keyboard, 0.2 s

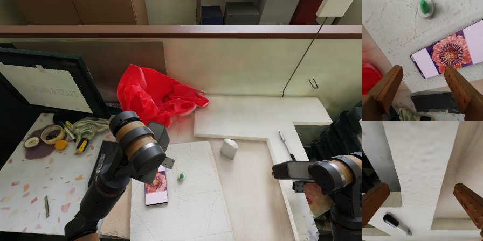R 347 596 218, 1 96 29, -100 -1 5, 66. L -83 507 224, 6 98 18, -35 19 -92, 42. Base. Camera 646, -2 79 61, 100 3 0

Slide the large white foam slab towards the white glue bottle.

R> f8 s1 x1
